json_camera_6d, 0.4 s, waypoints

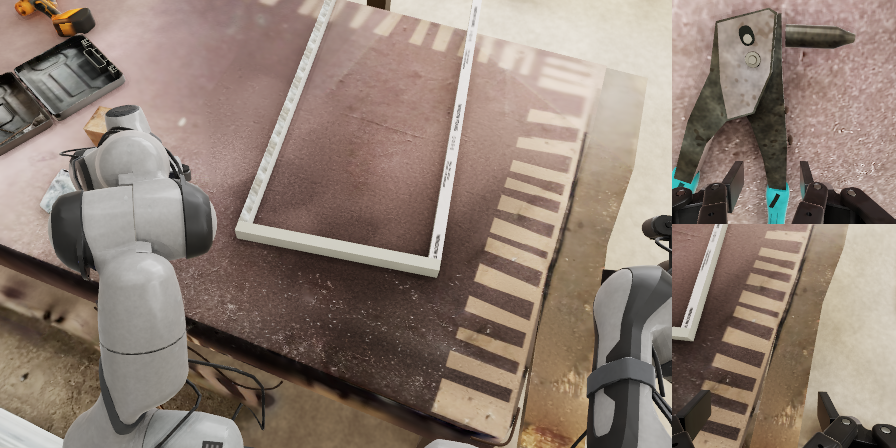R 487 95 903, 8 6 100, 99 11 -8, 88. L -431 26 1378, 2 74 67, 88 30 -36, 51. Camera 1220, 0 -53 -85
{"right": {"position": [0.487, 0.095, 0.903], "rotation": [0.112, -0.992, 0.056, 0.991, 0.107, -0.082], "gripper": 0.088}, "left": {"position": [-0.431, 0.026, 1.378], "rotation": [0.472, -0.600, 0.646, 0.881, 0.300, -0.365], "gripper": 0.051}}

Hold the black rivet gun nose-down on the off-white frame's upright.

{"right": {"position": [0.487, 0.095, 0.903], "rotation": [0.111, -0.992, 0.056, 0.991, 0.107, -0.082], "gripper": 0.088}, "left": {"position": [-0.432, 0.042, 1.394], "rotation": [0.468, -0.611, 0.639, 0.884, 0.311, -0.350], "gripper": 0.050}}
